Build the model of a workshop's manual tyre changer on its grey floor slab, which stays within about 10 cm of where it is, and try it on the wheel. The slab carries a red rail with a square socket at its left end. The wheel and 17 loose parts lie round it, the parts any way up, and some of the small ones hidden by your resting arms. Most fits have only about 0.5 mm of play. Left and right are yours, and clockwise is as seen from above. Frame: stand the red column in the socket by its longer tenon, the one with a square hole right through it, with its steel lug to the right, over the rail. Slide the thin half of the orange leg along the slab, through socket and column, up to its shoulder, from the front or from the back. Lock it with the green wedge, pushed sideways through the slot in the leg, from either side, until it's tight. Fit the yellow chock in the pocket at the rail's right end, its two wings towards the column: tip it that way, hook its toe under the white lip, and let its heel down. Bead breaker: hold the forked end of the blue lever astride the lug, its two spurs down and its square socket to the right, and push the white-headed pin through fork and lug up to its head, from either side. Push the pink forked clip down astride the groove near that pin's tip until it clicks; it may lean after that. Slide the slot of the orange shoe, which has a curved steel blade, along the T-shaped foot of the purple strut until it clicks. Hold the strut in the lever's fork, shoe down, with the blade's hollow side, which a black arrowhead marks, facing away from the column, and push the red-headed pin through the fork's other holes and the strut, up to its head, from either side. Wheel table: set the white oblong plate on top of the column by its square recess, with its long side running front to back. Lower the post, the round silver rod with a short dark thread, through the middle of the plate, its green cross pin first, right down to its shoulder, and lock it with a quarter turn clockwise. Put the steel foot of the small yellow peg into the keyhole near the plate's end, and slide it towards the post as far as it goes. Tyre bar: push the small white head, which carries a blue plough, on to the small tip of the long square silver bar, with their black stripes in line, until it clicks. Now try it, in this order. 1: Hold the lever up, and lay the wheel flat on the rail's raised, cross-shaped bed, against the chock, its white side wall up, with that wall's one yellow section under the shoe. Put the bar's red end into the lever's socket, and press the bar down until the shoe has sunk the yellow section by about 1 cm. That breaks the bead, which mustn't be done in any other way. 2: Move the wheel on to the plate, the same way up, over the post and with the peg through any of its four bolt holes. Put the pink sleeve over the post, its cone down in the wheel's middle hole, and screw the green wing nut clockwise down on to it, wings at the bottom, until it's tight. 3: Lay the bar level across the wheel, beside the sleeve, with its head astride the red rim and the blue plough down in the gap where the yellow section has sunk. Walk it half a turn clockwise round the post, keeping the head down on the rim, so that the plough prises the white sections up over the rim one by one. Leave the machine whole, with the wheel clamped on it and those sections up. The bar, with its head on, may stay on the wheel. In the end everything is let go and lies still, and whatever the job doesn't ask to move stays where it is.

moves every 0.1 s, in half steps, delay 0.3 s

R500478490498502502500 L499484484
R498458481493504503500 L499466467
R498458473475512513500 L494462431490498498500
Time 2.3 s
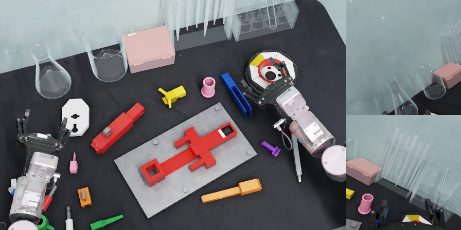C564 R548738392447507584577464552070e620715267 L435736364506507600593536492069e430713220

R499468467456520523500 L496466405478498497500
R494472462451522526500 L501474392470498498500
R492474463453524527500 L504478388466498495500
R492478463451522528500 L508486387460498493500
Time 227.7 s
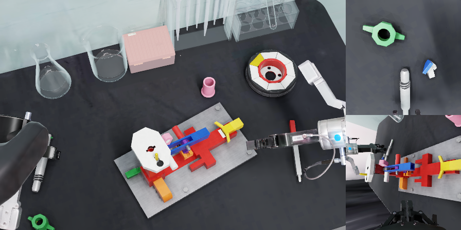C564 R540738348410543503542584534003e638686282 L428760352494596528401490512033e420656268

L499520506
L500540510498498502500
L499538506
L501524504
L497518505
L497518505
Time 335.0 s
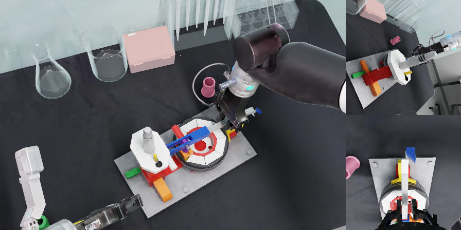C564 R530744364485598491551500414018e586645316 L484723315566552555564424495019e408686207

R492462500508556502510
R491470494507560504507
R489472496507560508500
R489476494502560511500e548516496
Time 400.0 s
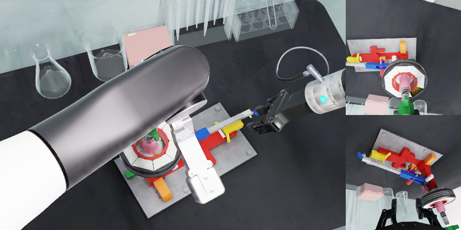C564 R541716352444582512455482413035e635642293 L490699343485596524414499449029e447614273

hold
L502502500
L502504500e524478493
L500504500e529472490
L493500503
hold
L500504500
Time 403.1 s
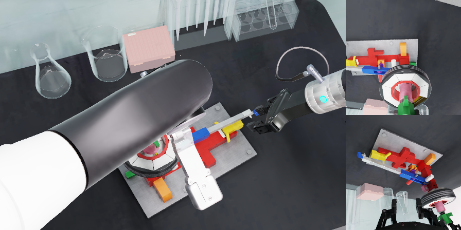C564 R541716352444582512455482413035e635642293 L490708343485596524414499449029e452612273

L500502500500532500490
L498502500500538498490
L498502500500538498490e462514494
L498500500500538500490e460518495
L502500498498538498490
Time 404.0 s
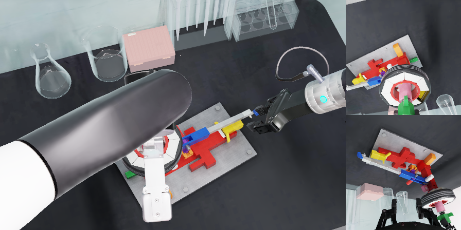C564 R541716352444582512455482413035e635642293 L490708343498596528400499495030e443614271

L500504498498538500490
L500502498498536498490e469530501
L498502498498536498490e467534501
L500502498498538498490
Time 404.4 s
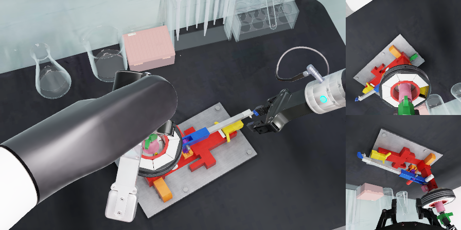C564 R541716352444582512455482413035e635642293 L491708343506596528403498525030e438617270

L500502500498536498490
L502504500498536498490
L502506500498536498490e491516502
L500506498497536497490e500500500
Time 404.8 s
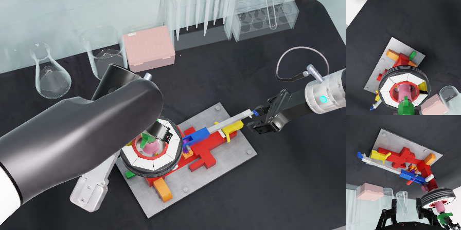C564 R541716352444582512455482413035e635642293 L491708343513596525414498552030e433623270

L496502499498536500490
L498500500500536500490
L500500500500538500490
L500502500500538500490e526470502
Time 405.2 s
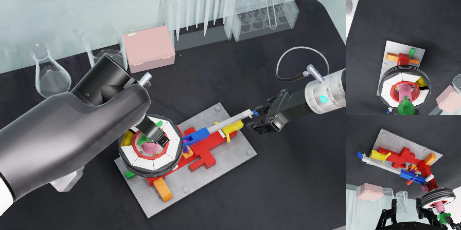C564 R541716352444582512455482413035e635642293 L491708343520596519432500574029e432625271

L498502502500538500490e528472504
L496500501500538502490
L496500501500538502490
L498500502500538500490
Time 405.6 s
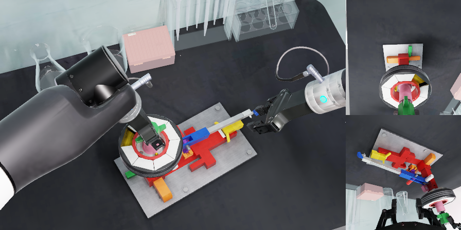C564 R541716352444582512455482413035e635642293 L491708343526596512456500590029e435623272

L498500502500538500490
L498506502500538500490
L498510500500538500490
L498512500500538502490
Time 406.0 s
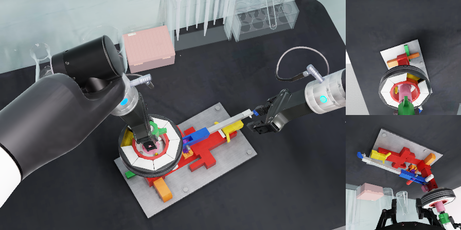C564 R541716352444582512455482413035e635642293 L491708343528596504484500599029e439622273

L498508500498538502490
L498506500498538502490
L498506500500538500490
L498506500500538500490
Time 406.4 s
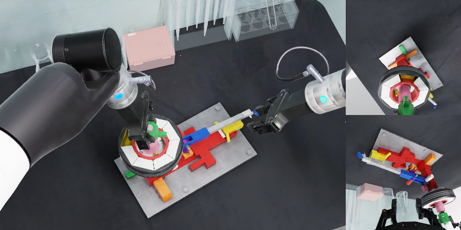C564 R541716352444582512455482413035e635642293 L491709343528596496513500599029e442624276

L498504500498538502490
L500504500498538502490
L502504500500522500490
hold
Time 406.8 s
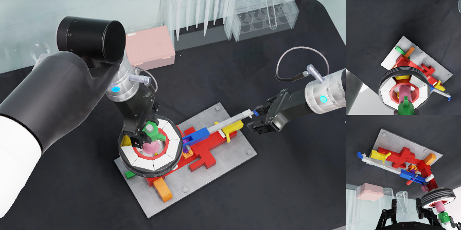C564 R541716352444582512455482413035e635642293 L491709342525596488540501592029e445626279

hold
L498502500
L500500500
hold
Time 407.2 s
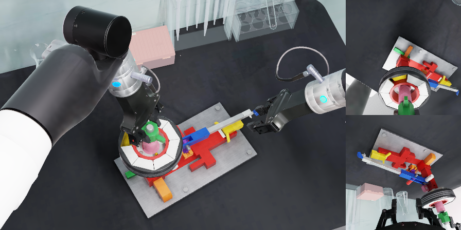C564 R541716352444582512455482413035e635642293 L491709343524596486549501587029e448628281

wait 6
L500500500500500500526
L500500500500500500526
L500500500500500500521
L500498500500500500505
hold
hold
hold
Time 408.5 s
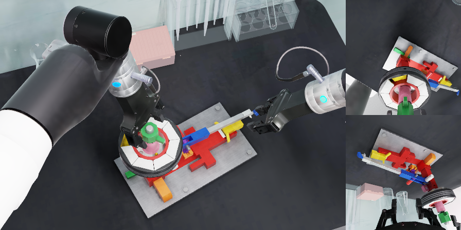C564 R541716352444582512455482413035e635642293 L491709343524596485549501587053e447627280

L500498500503472503500
L502496500507444508500
L497496497505436505500
L497496497502438502500
L493500496500438502500
L497500497500438502500
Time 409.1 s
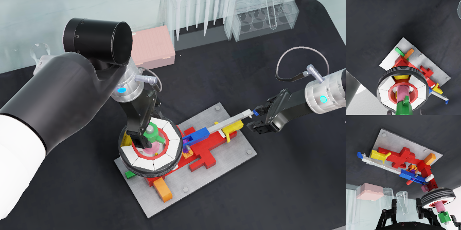C564 R541716352444582512455482413035e635642293 L492709343524597497518499598053e444624278

L499498496500438500500
L500498498502438500500
L498498498502438500500
L501500494500438500500
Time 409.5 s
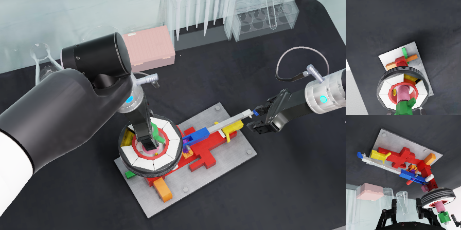C564 R541716352444582512455482413035e635642293 L491709343522597508470499595053e440622274

L501502494498438500500
L501502494498440500500e520470494
L499502496500436502500e543436489
L487500501503428507500e555432490
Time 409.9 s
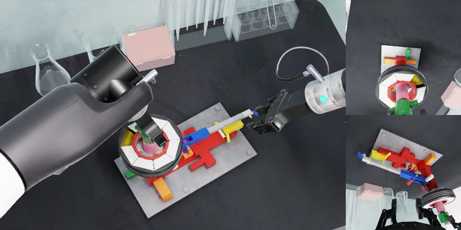C564 R541716352444582512455482413035e635642293 L491708344515597518430498571053e437622272

L484500499501424506500e553446493
L484500497500422508500e547460498
L488500497500428508500
L495502497499438504500
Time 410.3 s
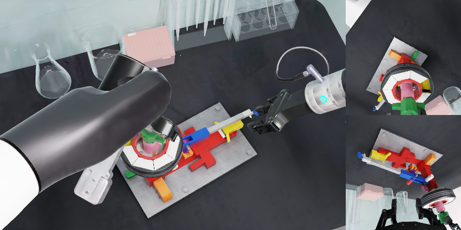C564 R541716352444582512455482413035e635642293 L492709344508597523406500534053e443616272

L494500499501438504500e516506512
L494498501501436504500e511516517
L505504497498438498500
L502502500500438500500
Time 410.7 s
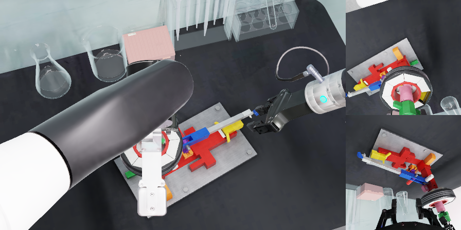C564 R541716352444582512455482413035e635642293 L490708344491597524402495482053e451612273

L502502500502438502500
L502502498502438502500
L500502498500438502500
L500502500500438500500
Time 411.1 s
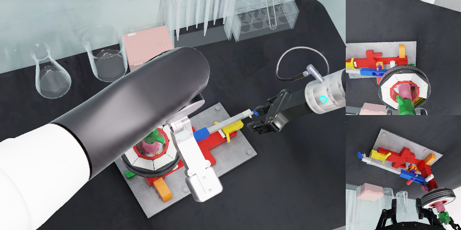C564 R541716352444582512455482413035e635642293 L490708344482597518421497438053e455614276

L500504500500466500460
L498504500500492502460
L498502498498498502460
L498502498498500500472
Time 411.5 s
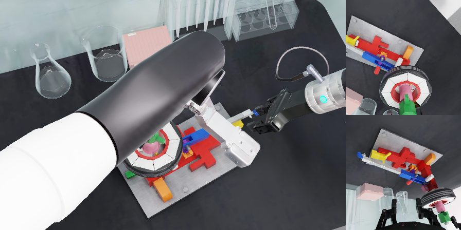C564 R541716352444582512455482413035e635642293 L490708344477597510450497413041e461616279

L498502500500500500472
L498502500500500500472
hold
hold
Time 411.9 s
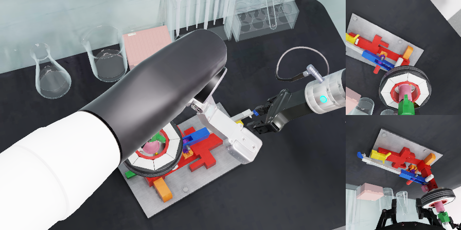C564 R541716352444582512455482413035e635642293 L490708343476597509451496413029e461616279

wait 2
L500500500500516500490
L500498500500532500490
L502496498498538500490
L502496498498538500490
L502496500500538498490
L502496500500538498490
L502496498500538498490
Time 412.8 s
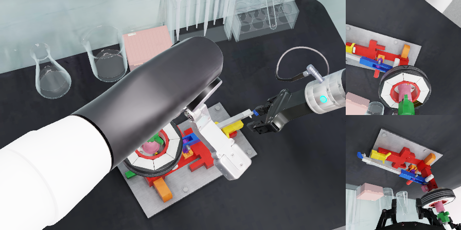C564 R541716352444582512455482413035e635642293 L490709344479597515430495429029e458615277

L502498498500538498490
L500498500498536500490
L500498500498536500490
L502498500500538498490
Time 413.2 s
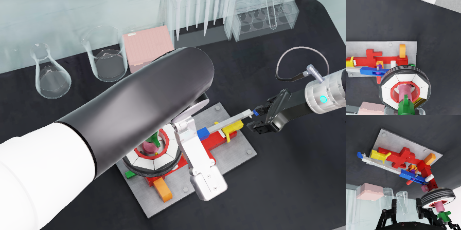C564 R541716352444582512455482413035e635642293 L490709344485597520412496452029e454614275

L502498498500538498490
L500498498500536500490e466514497
L500498498500536500490e466518499
L502502500498538498490
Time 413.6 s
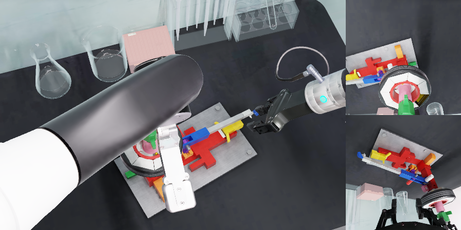C564 R541716352444582512455482413035e635642293 L491709344491597523402496478030e449614274

L502502498498538498490
L500500498498536498490
L500500498498536500490
L500500498500536500490
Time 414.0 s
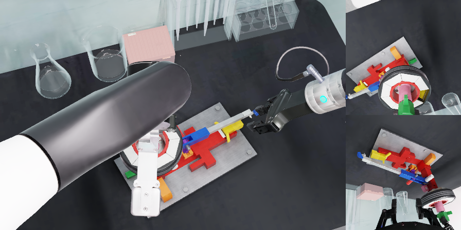C564 R541716352444582512455482413035e635642293 L491709344498597524400496507030e444617273

L500500500500536498490
L500500500498536498490
L500502500498536498490
L500500500498536498490
